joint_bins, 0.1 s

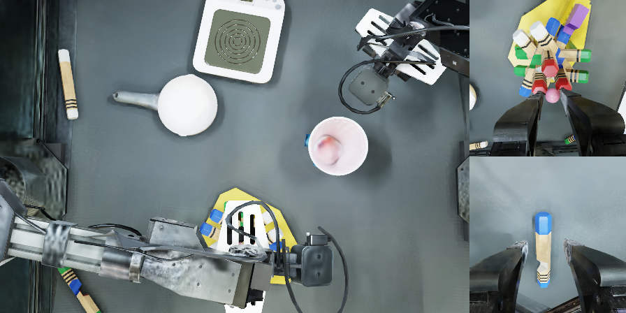R joints -46 5 29 1 55 -96, 235 -234 59, 0 0 -100, 64 77 0, 37. L joints -10 21 -19 0 87 -12, -86 26 185, 0 0 -100, -100 0 0, 15. Camera 7 -5 863, 7 6 -100, 0 -100 -6

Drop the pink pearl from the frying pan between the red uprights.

128 128 128 128 128 128 155 128 128 130 128 126 128 3
